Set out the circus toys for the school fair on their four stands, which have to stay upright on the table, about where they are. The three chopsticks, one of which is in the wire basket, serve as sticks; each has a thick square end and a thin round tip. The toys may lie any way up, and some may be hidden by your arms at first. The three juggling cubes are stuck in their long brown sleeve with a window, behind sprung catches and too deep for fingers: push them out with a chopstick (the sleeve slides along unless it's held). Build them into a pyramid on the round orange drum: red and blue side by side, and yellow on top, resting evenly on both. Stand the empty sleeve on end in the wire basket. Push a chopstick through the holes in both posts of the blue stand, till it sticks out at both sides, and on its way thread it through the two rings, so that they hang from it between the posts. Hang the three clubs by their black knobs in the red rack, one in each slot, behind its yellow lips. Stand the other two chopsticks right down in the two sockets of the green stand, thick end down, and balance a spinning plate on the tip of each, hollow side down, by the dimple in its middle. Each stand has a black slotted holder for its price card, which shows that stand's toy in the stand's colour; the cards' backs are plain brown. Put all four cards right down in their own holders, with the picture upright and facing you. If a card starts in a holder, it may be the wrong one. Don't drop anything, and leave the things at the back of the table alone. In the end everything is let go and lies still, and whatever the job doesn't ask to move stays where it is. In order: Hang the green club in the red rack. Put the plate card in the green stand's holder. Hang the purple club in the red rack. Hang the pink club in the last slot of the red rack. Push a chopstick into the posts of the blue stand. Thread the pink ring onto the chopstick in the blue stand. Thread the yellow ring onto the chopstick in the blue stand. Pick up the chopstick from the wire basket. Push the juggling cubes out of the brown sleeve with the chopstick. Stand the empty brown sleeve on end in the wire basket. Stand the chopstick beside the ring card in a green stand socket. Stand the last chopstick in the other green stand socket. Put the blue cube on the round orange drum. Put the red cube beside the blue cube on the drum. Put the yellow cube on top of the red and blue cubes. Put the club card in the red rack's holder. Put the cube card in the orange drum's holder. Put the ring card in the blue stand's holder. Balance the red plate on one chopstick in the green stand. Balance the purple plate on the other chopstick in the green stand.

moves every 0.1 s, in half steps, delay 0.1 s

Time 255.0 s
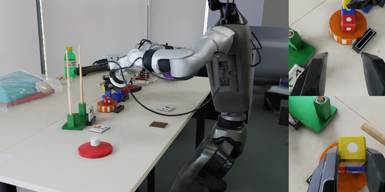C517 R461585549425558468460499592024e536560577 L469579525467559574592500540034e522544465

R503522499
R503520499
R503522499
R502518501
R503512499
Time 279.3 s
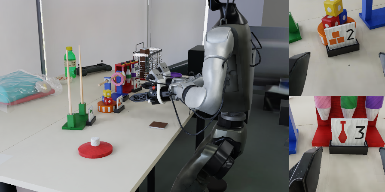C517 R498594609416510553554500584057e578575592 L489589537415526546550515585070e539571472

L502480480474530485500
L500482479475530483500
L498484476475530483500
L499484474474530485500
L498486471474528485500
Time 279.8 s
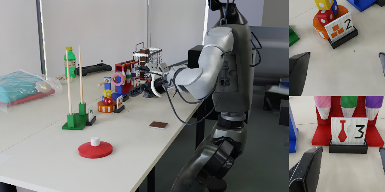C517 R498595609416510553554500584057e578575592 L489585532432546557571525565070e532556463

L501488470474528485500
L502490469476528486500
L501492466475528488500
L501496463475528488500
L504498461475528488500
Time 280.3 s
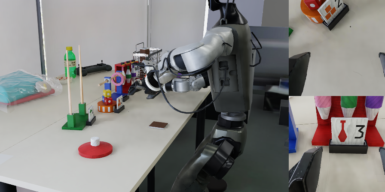C517 R498595609416510553554500584057e578575592 L492585525453566559588527540070e530538459

L507500460474528489500
L510500459473528491500
L512502459475528492500
L516506456473528491500
L520508458476528490500
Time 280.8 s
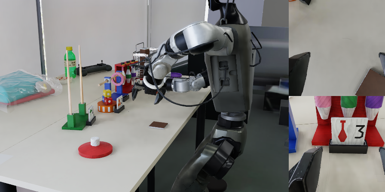C517 R498595609416510553554500584057e578575592 L497587517475582552597522512070e530526460

L521510457473528491500
L509506468482518494500
L506504474483516497500
L509504473481516496500
L508506470480516495500
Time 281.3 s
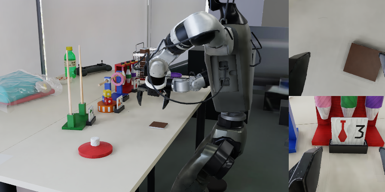C517 R498595609416510553554500584057e578575592 L503589511491590543599515491070e531521461

L506504474481516496500
L501502478483514497500
L499500481485512498500
L497500482485510498500
L492496486489508503500
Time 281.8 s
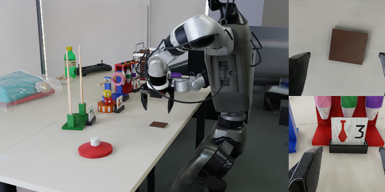C517 R498595608416510553554500584057e578575592 L507591506502595532597506477070e531524460

L492496486484514500500
L496496484477522496500
L490496485480514498500
L489500480484502500500
L493502484493496500500
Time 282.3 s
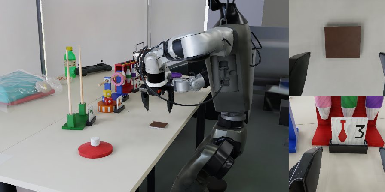C517 R498595608416510553554500584057e578575592 L508591505508597522593500463070e529532459

L491498492
L490496494
L487492499
L489494498
L492496498
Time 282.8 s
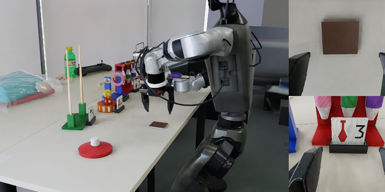C517 R498595608416510553554500584057e578575592 L508592504508598520593500464070e529532459

L497498498
hold
hold
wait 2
L503520502
L504536505
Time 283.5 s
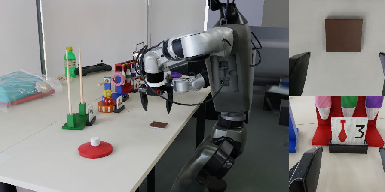C517 R498595608416510553554500584057e578575592 L507591504507598520594500465070e529532459

L502542504
L499536502
L499530502
L501526503
L501522503
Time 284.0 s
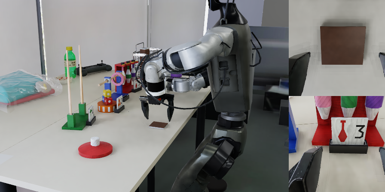C517 R498595608416510553554500584057e578575592 L508599505508598520594499465070e528539460

L499516502
L498514503
L499514506
L500516507
L501512503
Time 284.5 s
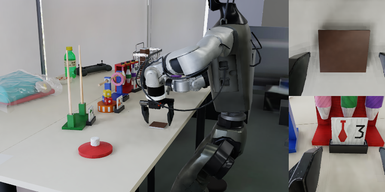C517 R498595608416510553554500584057e578575592 L508602506508598520594499465070e527542460

L499506502
hold
hold
hold
hold
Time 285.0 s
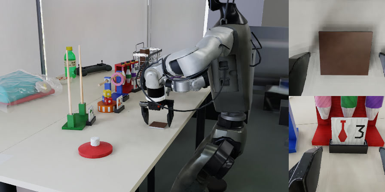C517 R498595608416510553554500584057e578575592 L508603506508598520594500465070e527543461

hold
hold
L504502500
hold
L504502500
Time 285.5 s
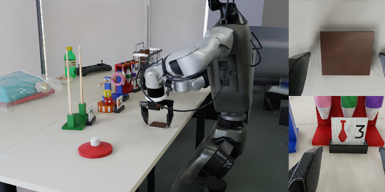C517 R498595608416510553554500584057e578575592 L508603506507598520594501465070e527543461

L504502500
hold
L504500500500500500471
L503500499500500500471
L501500498500500500484
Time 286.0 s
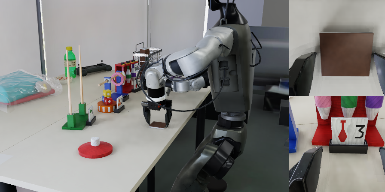C517 R498595608416510553554500584057e578575592 L508603507507598520593501464053e527543461

L501502498498500499493
L501502498498500499493
L499502497498498499493
hold
hold
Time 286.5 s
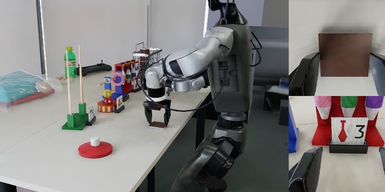C517 R498595608416510553554500584057e579575592 L508603507507598520593501464049e527542461

R500498496497484498509 L500476500504502500490
R501494491491470495509 L500450500509504501490
R502488485488460493500 L494436518525512505490
R500482479485460494500 L484436539539520509490
R502474473483460493500 L474438557547522511490
R503470471483460493500 L466434566549522512490
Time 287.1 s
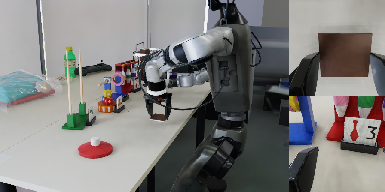C517 R499593606406516531531502595066e583569599 L508595507508595530591505459049e530534459

R505466468483460493500 L466436570546522513490
R506464466484460495500 L466438570544522512490
R508460463484460495500 L469442572544522512490
R508456463485460494500 L470446568542522511490
R509454461485460494500 L475452567540522511490
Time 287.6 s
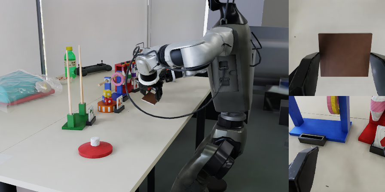C517 R500586598403524497500511599066e587559606 L502583522510579560583527451049e528539460

R509452461483460493500 L478454566538522510490
R507448460485462494500 L484456563538522510490
R506446462485462494500 L488456560540520511490
R507448460485462494500 L494458554540520511490
R508448463485462494500 L498456555541520512490
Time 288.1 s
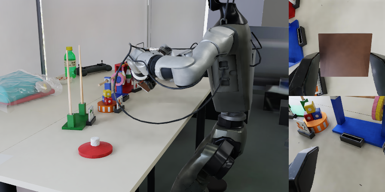C517 R503577588411528464470522593066e586549610 L500575537517558579573547450049e523550466

R509448464485460494500 L505454551541522512490
R510450467485460494500 L509454549541522512490
R510452471486462492500e478490506 L513452542543522513490
R510454471486464492500 L517454538543520513490
R509454473486464492500 L520454533543520513490
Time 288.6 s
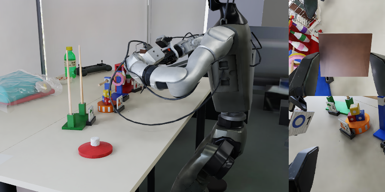C517 R505568578430528435443533575066e582543612 L502568548528533590562566457049e520559474

R508454475485464494500 L521454531543522513490
R509460477484464491500 L521454524544522512490
R509464480485464489500 L519460518544522512490
R505472487489470491500 L515466511540518511490
R503482495492476493500 L509472505533516510490
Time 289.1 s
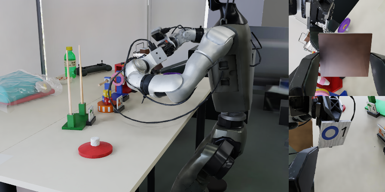C517 R507559570455523414425543551066e573543613 L507562554540507591552580471049e519566483

R501484498491480495500 L504476500529514510490
R499484502493484496500 L503478499524510507490
R499482502490478497500 L501480498516506505490
R499482502489470496500 L500482500510504503490
R497486505492480498500 L502482501507502504490
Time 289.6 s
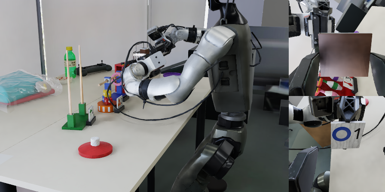C517 R509557567475519405419549532066e566544612 L508561555547496588547586479049e518568488

R496492511497494498500 L500482500507502504490
R497490510 L500482500507502504490
R493486508 L498486499
R494486506 L500492500
R493486505 L500496500
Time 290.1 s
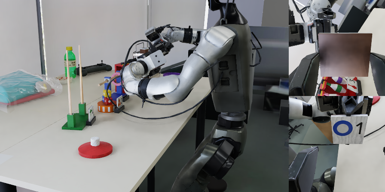C517 R509557567482519403418551525066e562544611 L508559555548494588546587481049e518568489

R495486504
R495488504
R499492502
R499494502
hold
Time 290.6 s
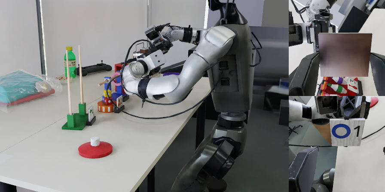C517 R508556568480518404418550526066e562544611 L508558555548494588546587481049e518568489

hold
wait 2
R497506477497498501500
R494510462
R495512453496496502500
R495512460
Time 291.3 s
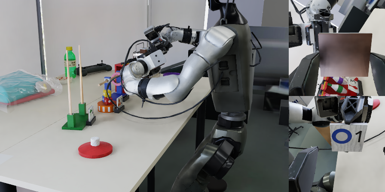C517 R507556564481516403417550525066e561545611 L508558555548494588546587481049e518568489

R497510466
R497508473
R500508477
R500508479
R500508479
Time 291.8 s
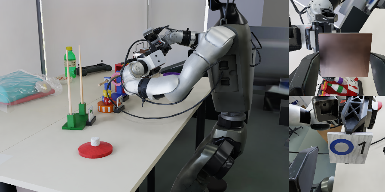C517 R506557558481515403416549524066e559547610 L508558555548494588546587481049e518568489

R500508479
R500508479
R503508483
R502506489
R502506492
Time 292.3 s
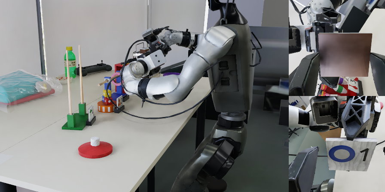C517 R506558555481515403416549524066e558548609 L508558555548494588546587481049e518568489

R503506495
R503506495
R503506495
R502504497
hold
R501502498498500499471
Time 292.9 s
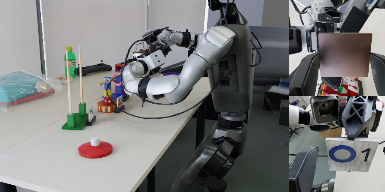C517 R506558555482516403416549524066e558548609 L508558555548494588546587481049e518568489

R501500498500500500471
R500500500500500500484
R500498500500500500493
R500498500500500500493
R500498500500500500493
L500500500500500500514
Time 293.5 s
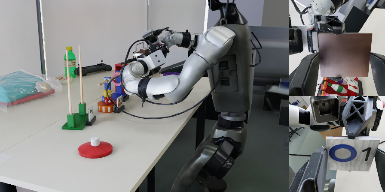C517 R506558555482515403417550523045e558549609 L508558555548494588546587481049e518568489

L500500500500500500514
L500500500500500500509
hold
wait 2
L486502476
L473504452
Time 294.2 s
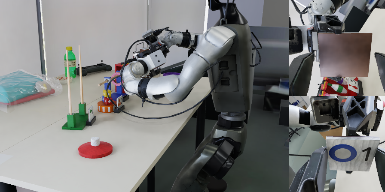C517 R506558554482515403417550523045e558549609 L508558554548494588546587481061e518567488

L471498430
L475492423
L485488431e495468458
R496506502503512502490 L502478437e504462445
R493512505506524501490 L520468438
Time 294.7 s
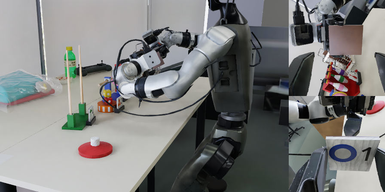C517 R506558555481516403417550524045e559549609 L503556540547494588545587481061e517563482

R493512505505528503490 L526464448
R487520506507532504490 L517476471
R480530511508538507490 L506488490
R473540519508542507490 L499498497
R469542521509544508490 L498502496
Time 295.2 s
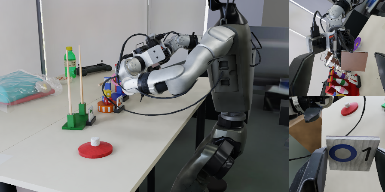C517 R504564557458521412425547547045e566551610 L506551532549493587545587482061e519557473

R464542526511546509490 L496504495e497486494
R464544526512546507490 L496504495e497484494
R461542528512546507490 L498504499
R461538531512544507490
R463534532514544508490
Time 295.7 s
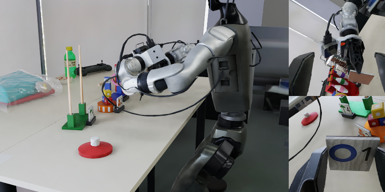C517 R496574563430525433445541573045e571558608 L506551532548493587546587482061e518556473

R466534531513544505490
R467528529513544505490
R467524529513546505490
R469520530513546505490
R469518530513544505490
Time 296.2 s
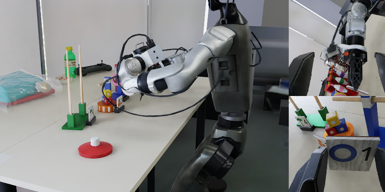C517 R488580570411527464473532591045e571565603 L506551532548493588546587482061e518555473

R470516531514544504490
R470518531514544504490e482536459
R472516528514544504490e481536454
R473518531516546505490
R482526531515544502490
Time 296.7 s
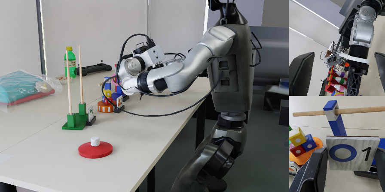C517 R481583576404526498504525597045e566572595 L506551532548493588546587481061e518555473

R486524520514536504490
R490522513511530504490
R493518505510518503490
R497514498508508502490
R499514495507502504490
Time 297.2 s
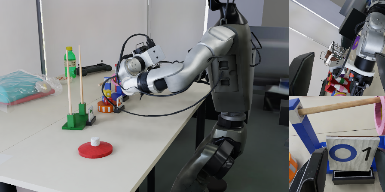C517 R478588581406525523528519594045e563576587 L506551532548493588546587481061e518555473

R498514492505502503490
R497514489
R500512488
R501504487
R500500484
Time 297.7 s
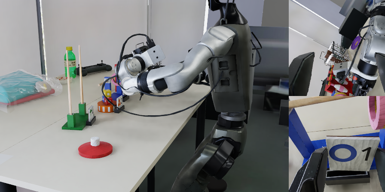C517 R477591583407524527532517593045e562576586 L506551532548493588546587481061e518555473

R501498482
R501498482
R501498482
R501498487
R502498492
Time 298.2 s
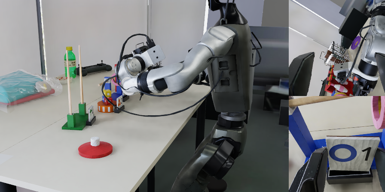C517 R477591582406524526530516594045e562576586 L506551532548493588546587481061e518555473

R502500497
hold
hold
hold
R503504499
R503506499
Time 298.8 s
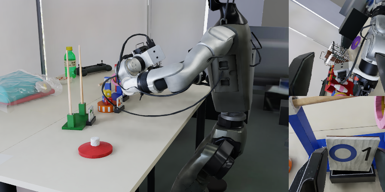C517 R477591581406523525529517594045e562577585 L506551532548493588546587481061e518555473

R503508499
R500508500
R502510501
R501512503
R502510504
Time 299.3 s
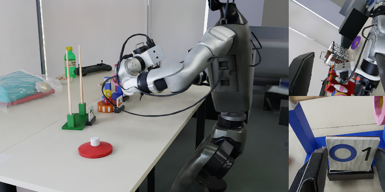C517 R478592581406523526530516594045e563577585 L506551532548493588546587481061e518555473

R505510507
R504514505
R502520504
R500524500514500492490
R499528497527500486490
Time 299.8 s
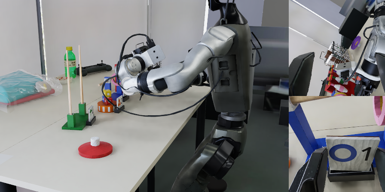C517 R477592581405520525529517594045e563577585 L506551532548493588546587481061e518555473

R500526496530500485490
R503520499518502489490
R502514501508502493490
R503512502503502495490
R502510504
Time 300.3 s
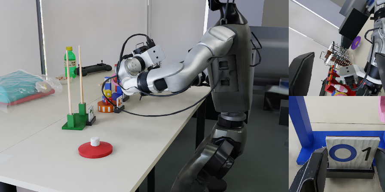C517 R477594580406521528529503596045e561577585 L506551532548493588546587481061e518555473

R502508504
R502508504
R502508504
R502506501
hold
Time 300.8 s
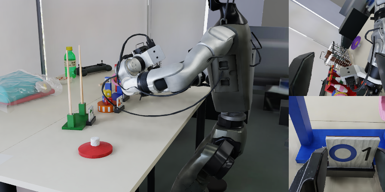C517 R477595580407522528529502596045e561577584 L506551532548493588546587481061e518555473

hold
hold
hold
R500500500500500500514
R500500500500500500514
R500498500499500502509
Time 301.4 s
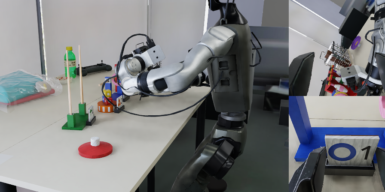C517 R477596581407523528530501596053e561577584 L506551532548493588546587481061e518555473

R498494499
R498494499
R498496499
hold
hold
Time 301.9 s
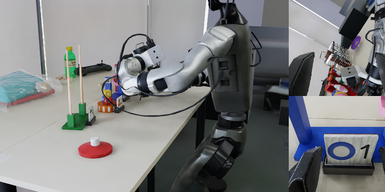C517 R478596581407523529530502595057e562577584 L506551532548493588546587481061e518555472

hold
hold
R510498499 L496500500502486492480
R519494495 L494500499506472482480
R543486486 L494504499508464479489
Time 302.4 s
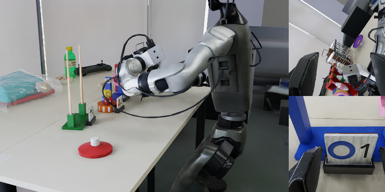C517 R478596580407523528530502595057e563577584 L505551532543491590550585485047e520555471

R558482480 L490502501509464480500
R548476477491504504500 L486502501511464481500
R530468476480510507500 L480502498511462481500
R517468491470516508500 L478504494509462480500
R513470505464518509500 L476506493509462480500
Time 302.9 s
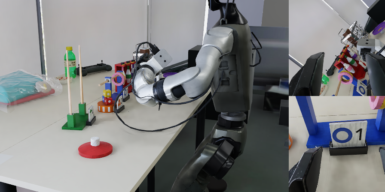C517 R488592577408523531534510594057e570578585 L502553531512479597566574508041e530557464

R514472520463520511500 L476508490509462480500
R516470528462522513500 L475512488509462480500
R517468538462524513500 L473514482509462480500e549518491
R520468544462524513500 L473514479510462478500e550520494
R523472553464524514500 L473516475510460478500
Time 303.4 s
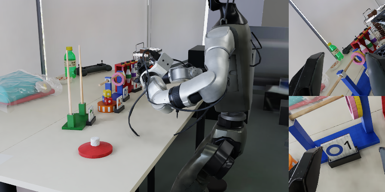C517 R491586582411525539546537581057e573580582 L497557528479474594572561534041e540560461

R525474556464524514500 L472518472509460480500
R528478563466524515500 L472522468509462480500
R529480565465524517500e524504491 L473524463509462477500
R532484572468526516500e524504491 L474528457509462477500
R532484576469526517500 L475530455509462477500
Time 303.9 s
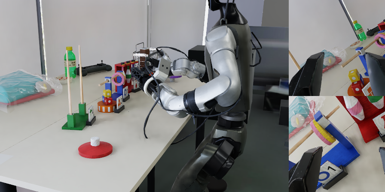C517 R496581595417528548554562557057e577580582 L490562520447473580567545559041e549562461

R535490576471526518500 L475530451509462477500
R536494577471526518500 L477532447510462476500
R525498552481518512500 L486522464507476483500
R526500550481518512500 L487522462507476483500
R534504557479522513500 L484528451508470482500
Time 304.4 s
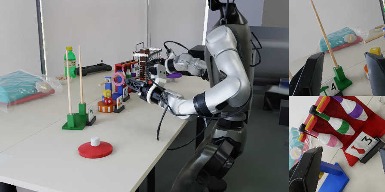C517 R503580610424529558554577533057e581580581 L485567511425478562555532577041e555563461

R530506548482518511500 L487524458507474483500
R534508550482518511500 L488526456507476483500
R538514557481522512500 L486530448507472481500
R532512549485518510500 L489526455506476482500
R536514549484520512500 L490530450507474481500
